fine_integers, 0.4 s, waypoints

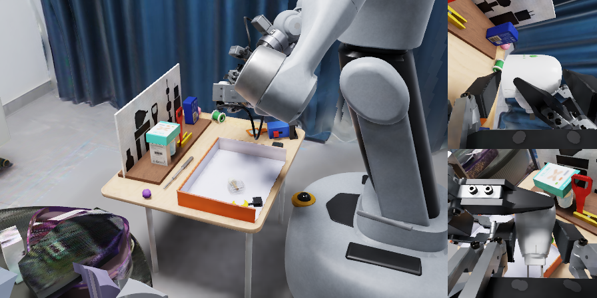R 398 -56 197, 44 73 -52, 68 -65 -34, 39. L 401 -61 204, 66 -67 -34, 10 -37 92, 72. Camera -54 1102 756, 32 -80 -51, -93 -36 -1
39832,-5551,19678,-21827,-6956,-9581,3938,40135,-6086,20366,18892,5698,6399,7184

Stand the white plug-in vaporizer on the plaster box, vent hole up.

39856,-5553,19698,-21825,-6941,-9595,0,36496,159,22318,18972,5802,6453,7244
